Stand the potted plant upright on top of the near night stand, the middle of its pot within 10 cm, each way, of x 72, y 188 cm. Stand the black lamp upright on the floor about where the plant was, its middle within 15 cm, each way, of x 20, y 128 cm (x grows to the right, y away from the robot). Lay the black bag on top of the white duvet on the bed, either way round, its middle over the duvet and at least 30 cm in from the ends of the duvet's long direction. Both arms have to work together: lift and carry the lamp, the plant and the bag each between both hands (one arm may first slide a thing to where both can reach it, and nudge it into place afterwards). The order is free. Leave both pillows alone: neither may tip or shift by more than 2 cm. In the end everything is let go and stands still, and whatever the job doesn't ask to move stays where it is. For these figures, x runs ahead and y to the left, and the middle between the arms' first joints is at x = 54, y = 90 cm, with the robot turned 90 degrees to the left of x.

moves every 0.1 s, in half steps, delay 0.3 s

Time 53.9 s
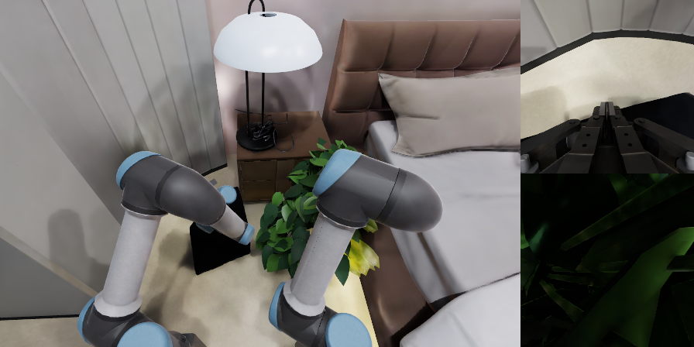C547 R591739415492599513593512465001 L436753433453577543569501573001

L504484496
L504484496
L504486496
L504486496
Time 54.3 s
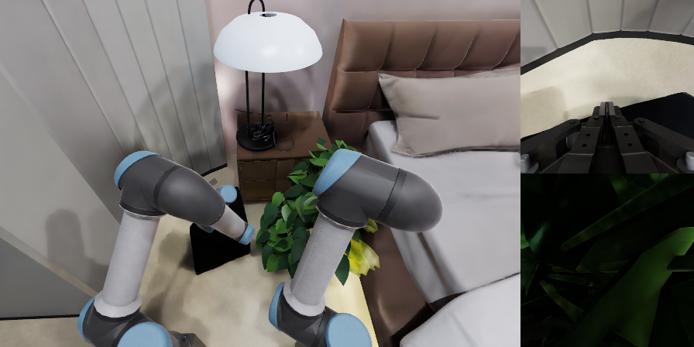C547 R591739415492599513593512465001 L436751432453577543569501573001

L504486496
L504486498
L504486498
L504486498
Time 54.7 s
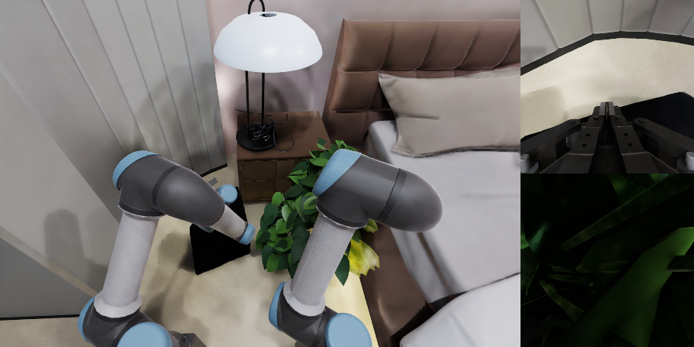C547 R591739415492599513593512465001 L437750432453577543569501573001

L502486498
L502486496
L502488496
L502488496
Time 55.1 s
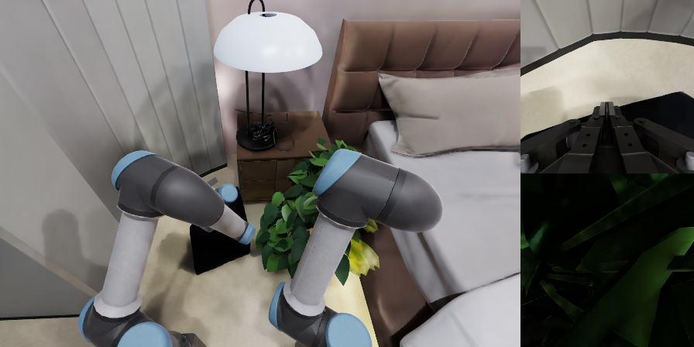C547 R591739415492599513593512465001 L437749431453577543569501573001

L502490498
L502492498
L502492500
L502494500
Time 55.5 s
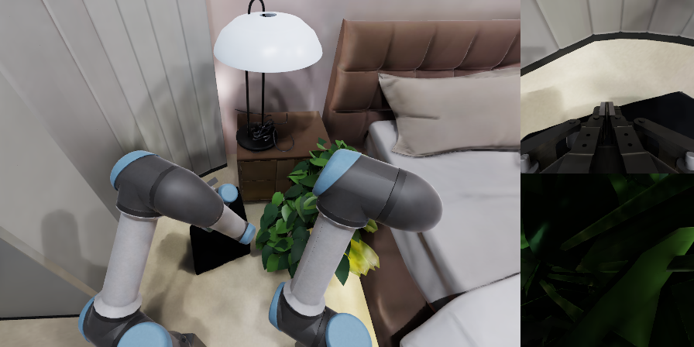C547 R591739415492599513593512465001 L437748431453577543569501573001

L500494500
L500496500
hold
hold
hold
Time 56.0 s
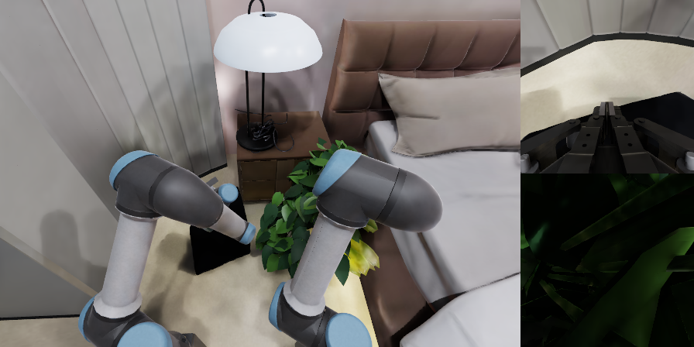C547 R591739415492599513593512465001 L437748431453577543568501573001

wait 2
L498502500
L494504501498502498499
L486508501494508499499
L474512500490514497499
L464518501486522497499
L454522502484528497499
L446524501482536496499
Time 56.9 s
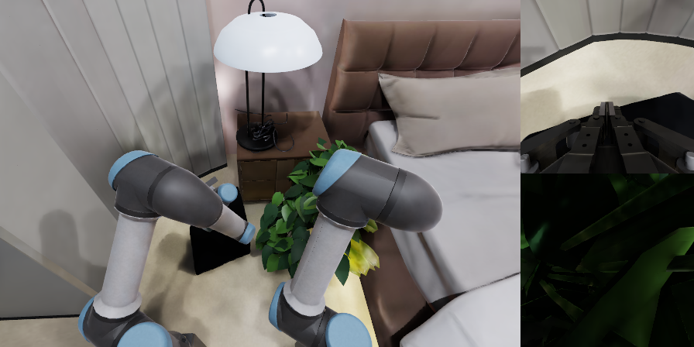C547 R591739415492599513593512465001 L437748431454578543570501572001

L438526501480542496499
L432524502482548498499
L428522500484554497499
L426520500486558499499
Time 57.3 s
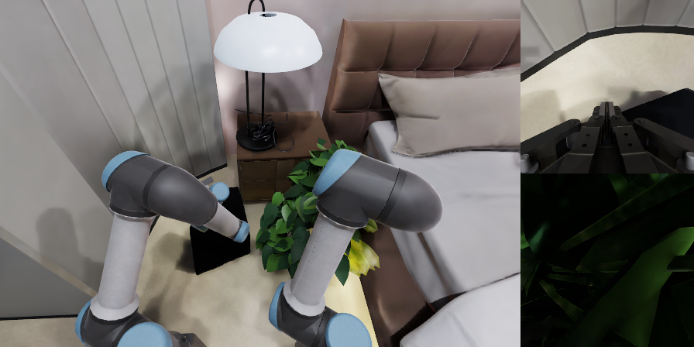C547 R591739415492599513593512465001 L432749431460581543577504564001

L424516501490562501499
L424510499492564503499
L426506498496564504499
L425500496501564506499
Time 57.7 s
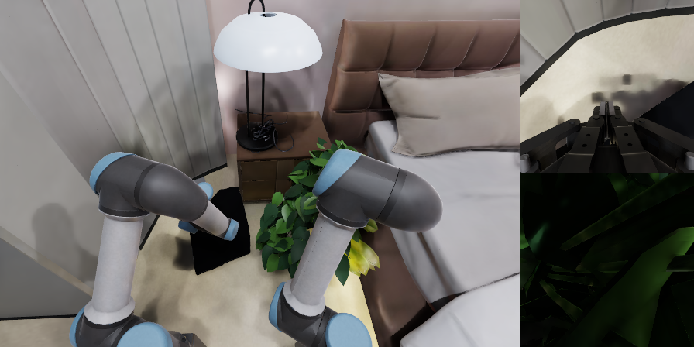C547 R591739415492599513593512465001 L424751432470584545589507546001

L429496494503562508499
L433494494507560509499
L439492493509554511499
L445492493509548511499
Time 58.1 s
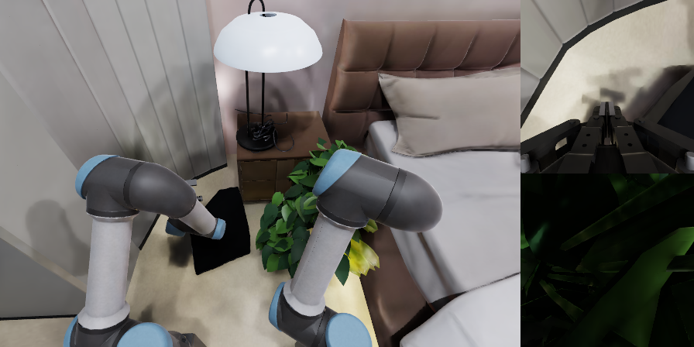C547 R591739415492599513593512465001 L416751432482585550597509520001

L451492492509542511499
L461492491507534509499
L471496492507524507499
L481500494505516506499
